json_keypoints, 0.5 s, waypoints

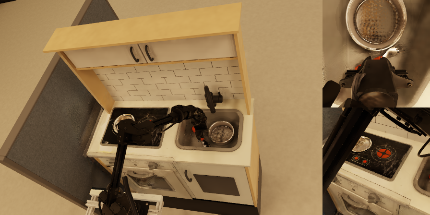R 344 -211 -32, 1 1 -100, -99 -14 -1, 21. Camera -214 -495 931, 54 38 -75, 20 -93 -32
{"arm": {"points": [342.6, -211.3, 87.6, 363.8, -207.8, -32.2, 323.4, -213.3, -32.6]}}

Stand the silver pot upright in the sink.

{"arm": {"points": [340.9, -214.8, 87.7, 352.7, -213.1, -32.1, 332.8, -215.8, -32.4]}}
